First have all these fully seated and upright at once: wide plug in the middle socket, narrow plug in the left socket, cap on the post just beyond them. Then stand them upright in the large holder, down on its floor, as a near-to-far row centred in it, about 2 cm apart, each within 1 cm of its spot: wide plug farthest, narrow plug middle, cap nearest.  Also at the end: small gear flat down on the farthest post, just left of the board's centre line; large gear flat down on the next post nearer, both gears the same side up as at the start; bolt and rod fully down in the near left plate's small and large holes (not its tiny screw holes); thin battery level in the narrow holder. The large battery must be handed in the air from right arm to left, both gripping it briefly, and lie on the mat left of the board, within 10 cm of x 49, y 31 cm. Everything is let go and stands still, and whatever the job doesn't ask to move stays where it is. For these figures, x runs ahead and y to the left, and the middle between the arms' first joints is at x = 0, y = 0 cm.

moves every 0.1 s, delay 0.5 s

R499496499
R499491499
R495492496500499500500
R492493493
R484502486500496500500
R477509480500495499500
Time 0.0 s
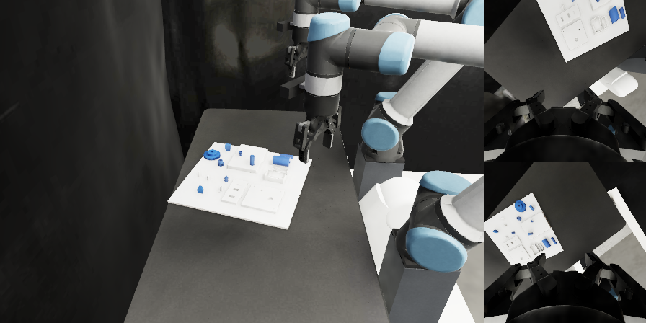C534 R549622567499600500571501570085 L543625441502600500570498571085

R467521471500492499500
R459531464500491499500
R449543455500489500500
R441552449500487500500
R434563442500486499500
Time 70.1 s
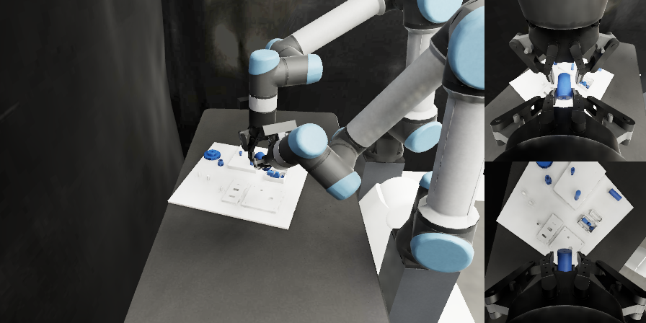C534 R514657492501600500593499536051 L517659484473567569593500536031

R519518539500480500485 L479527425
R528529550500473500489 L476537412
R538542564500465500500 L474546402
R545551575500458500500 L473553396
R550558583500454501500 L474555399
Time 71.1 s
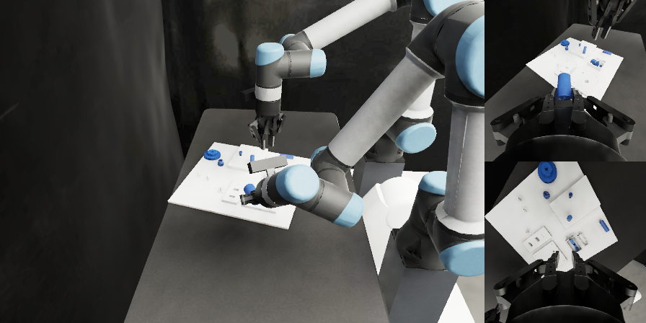C534 R522663518501600500574499567028 L507671450474568569593500536031

R526530539500478500500 L496525480
R517521527500485500500 L498520489
R510513516500491500500 L499515494
R505507509500495501500 L499512497
R503504505 L499509498
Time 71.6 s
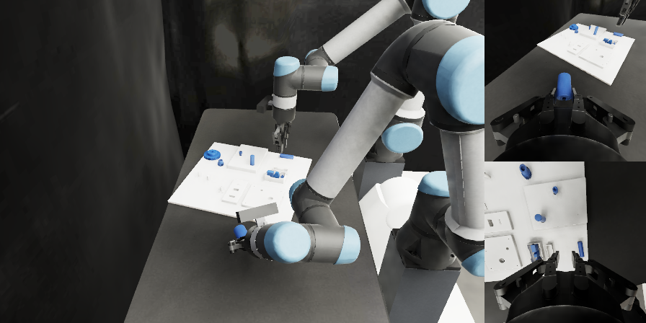C534 R536681542500600500536500593028 L502686429473567569593500536031

R501502502 L500507499
L500505499
L500503499
hold
hold
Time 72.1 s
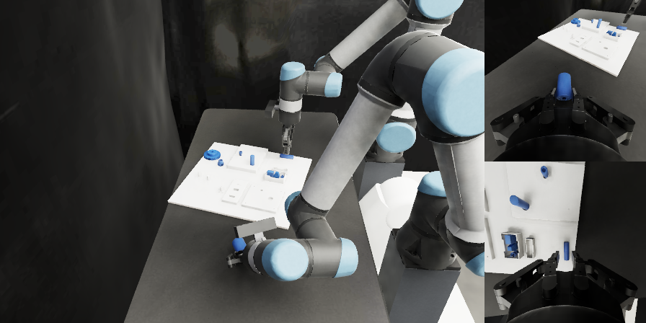C534 R540686548500600500524500597028 L502691426474567569593499536031

hold
hold
hold
hold
hold
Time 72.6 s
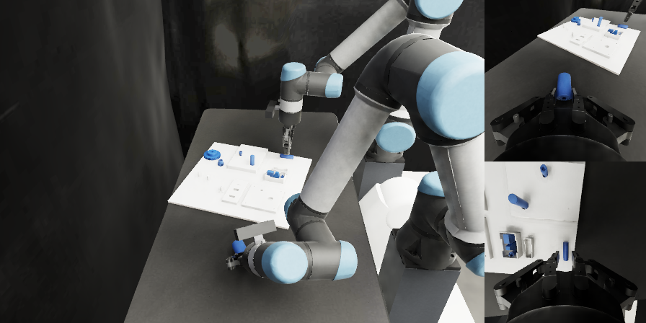C534 R540686548500600500523500597028 L502692426473567569593500536031

hold
R501507501 L500500500500500500529
R502515501500499499500 L500500500500500500529
R501517501 L500500500500500500529
R500518501 L500500500500500500529
R500514501 L500500500500500500524
R500509500 L500500500500500500510
R501506500
R501504500
R501503500
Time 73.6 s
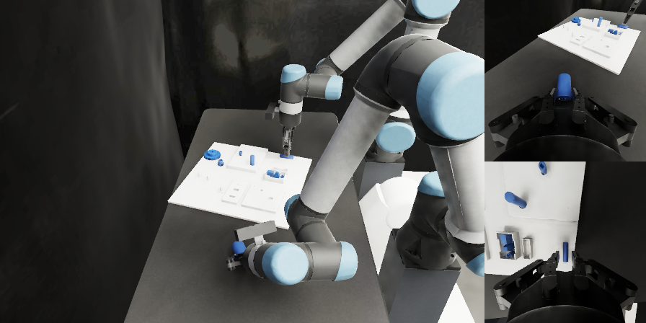C534 R540689549500600500523500597028 L502692426473567569593500536050

R501502500
hold
hold
hold
hold
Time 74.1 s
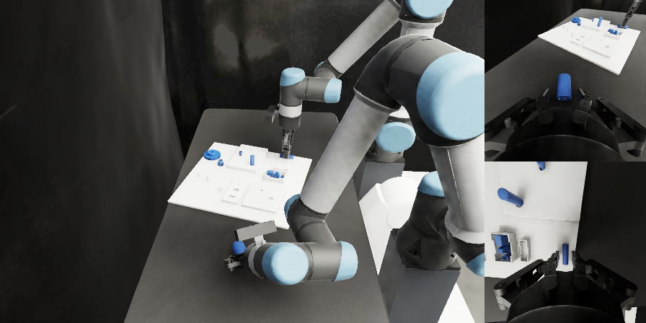C534 R540691549500600500523500597028 L502692426473567569593500536059

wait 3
R500500500
L501497498
L501495496
R500500500500500501472 L504483488
R500500500500500501472 L507471481
R500500500500500501472 L510456471
L513445464
R500495500500500500482 L514442462
R500490500500500500487 L514442462
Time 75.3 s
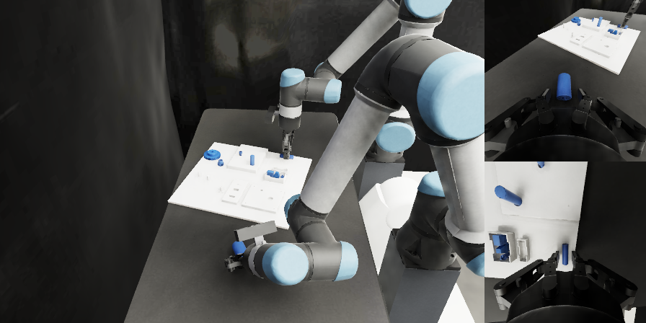C534 R541691549500600500523500597028 L502692425473567569593499536059

R498488496500501500487 L511453470
R496488491500501500487 L508463477
R490488473500503500490 L505476486
R484489456500505500490 L503485492
R479491442500507500490 L501490496
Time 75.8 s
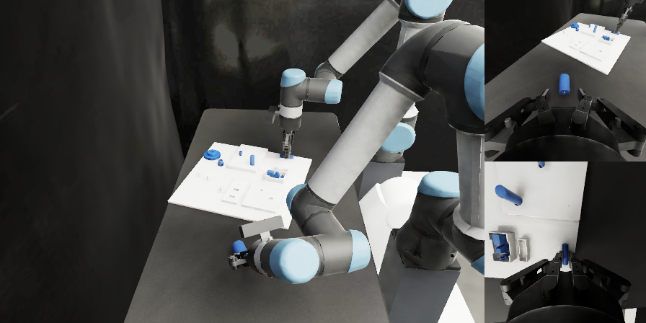C534 R541691549500600500523500597013 L505679416474567569593499536059

R476493433500508500490 L500494498
R480496441500507500490 L500495499
R484499452500506500490 L499496499
R490500469500504500490 L499497499
R494501481 L499499500
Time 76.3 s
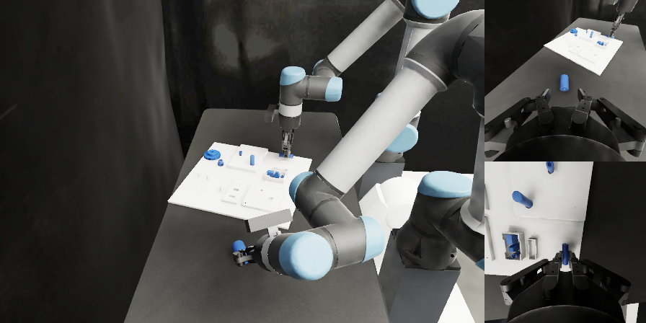C534 R538687542500600500525500597013 L508671411474567569593499536059

R496501490
R497501495
R498500497
R498500499
hold
